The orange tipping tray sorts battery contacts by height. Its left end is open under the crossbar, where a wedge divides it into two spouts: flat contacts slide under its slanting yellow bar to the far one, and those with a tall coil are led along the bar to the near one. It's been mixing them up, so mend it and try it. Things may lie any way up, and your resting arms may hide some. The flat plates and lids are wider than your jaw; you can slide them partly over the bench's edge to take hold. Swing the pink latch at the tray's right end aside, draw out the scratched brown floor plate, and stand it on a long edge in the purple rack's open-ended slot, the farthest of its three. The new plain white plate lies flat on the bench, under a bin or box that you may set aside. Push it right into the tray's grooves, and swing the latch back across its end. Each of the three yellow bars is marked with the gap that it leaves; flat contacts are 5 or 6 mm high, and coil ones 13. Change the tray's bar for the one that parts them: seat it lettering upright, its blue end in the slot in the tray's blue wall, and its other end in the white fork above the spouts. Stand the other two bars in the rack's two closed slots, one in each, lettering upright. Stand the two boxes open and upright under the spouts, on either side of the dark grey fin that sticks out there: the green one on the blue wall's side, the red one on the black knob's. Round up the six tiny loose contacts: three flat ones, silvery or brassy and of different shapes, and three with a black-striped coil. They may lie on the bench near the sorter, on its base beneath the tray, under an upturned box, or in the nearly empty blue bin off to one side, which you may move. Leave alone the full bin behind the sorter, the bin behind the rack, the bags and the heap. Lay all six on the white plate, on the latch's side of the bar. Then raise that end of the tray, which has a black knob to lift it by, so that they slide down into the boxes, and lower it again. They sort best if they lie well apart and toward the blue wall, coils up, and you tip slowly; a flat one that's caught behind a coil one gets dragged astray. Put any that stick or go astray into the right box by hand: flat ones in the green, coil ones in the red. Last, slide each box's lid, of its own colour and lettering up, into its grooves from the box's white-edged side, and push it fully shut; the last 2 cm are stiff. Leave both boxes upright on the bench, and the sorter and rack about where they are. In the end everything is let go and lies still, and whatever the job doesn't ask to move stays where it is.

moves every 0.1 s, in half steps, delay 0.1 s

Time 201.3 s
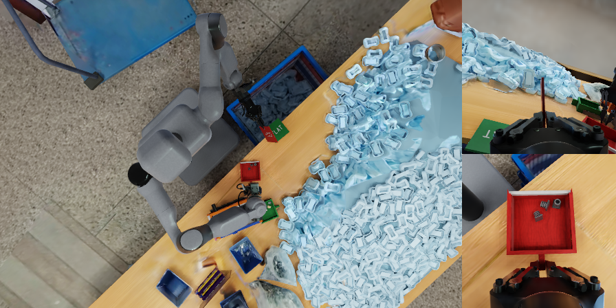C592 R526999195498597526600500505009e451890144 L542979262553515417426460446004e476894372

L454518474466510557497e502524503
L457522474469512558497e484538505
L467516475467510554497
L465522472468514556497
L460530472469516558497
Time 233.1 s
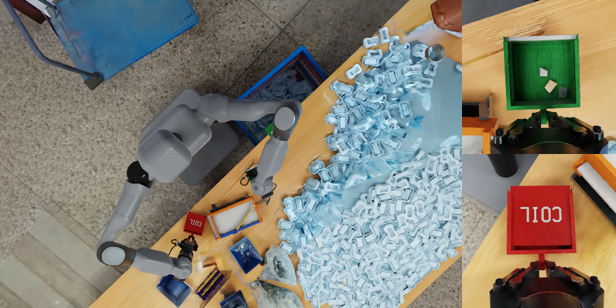C592 R446999125506597525597501474009e370883136 L541986191511599488591495542009e556869277

L414554495520552514491
L440550493513534511491
L474544499509520504491e470478434
L497538499503508501491
L503532501
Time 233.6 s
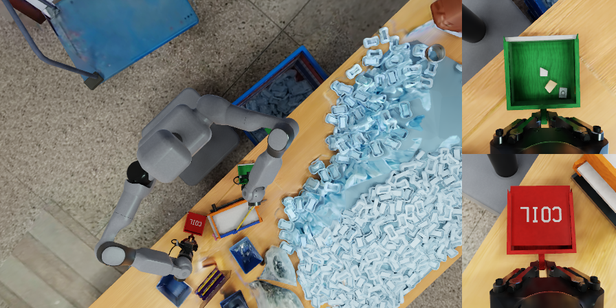C592 R446999125506597525597501474009e370883136 L524999190499600498600501509009e551868259

L501520502500500500517e490494483
L498508501500500500517e486486485
L504498500502500499515
L503500501500500500505
hold
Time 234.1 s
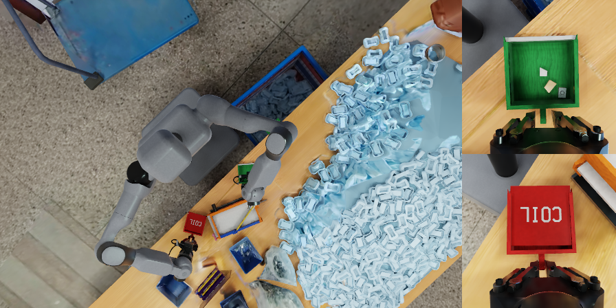C592 R446999125506597525597501474009e370883136 L524999191500600499600500508025e550867256

hold
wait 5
L500482500
L500466500
L482434490497502502500e469440511
L464412482492506502500e459424517
